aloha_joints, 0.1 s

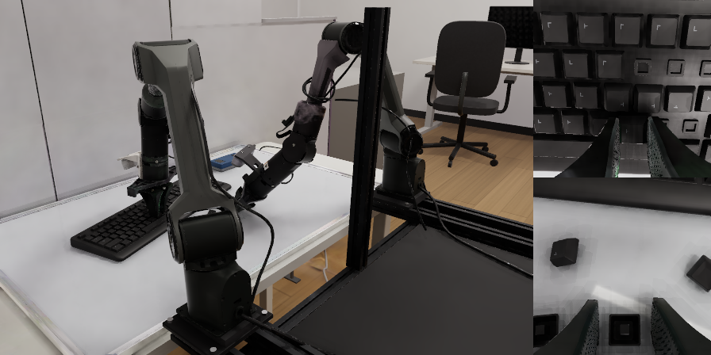R joints 61 115 -39 56 -34 -22, 274 -23 24, 65 27 -71, 38 -93 0, 29. L joints -27 119 -80 7 53 -48, 367 139 45, 4 5 -100, 29 -96 -3, 15. Camera -427 667 480, 61 -70 -36, -75 -66 0
[-0.476, 2.081, -1.402, 0.114, 0.926, -0.838, 0.15, 1.057, 2.015, -0.688, 0.970, -0.589, -0.391, 0.29]

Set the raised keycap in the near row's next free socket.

[-0.480, 2.084, -1.397, 0.117, 0.919, -0.843, 0.08, 1.059, 2.016, -0.688, 0.970, -0.590, -0.391, 0.31]
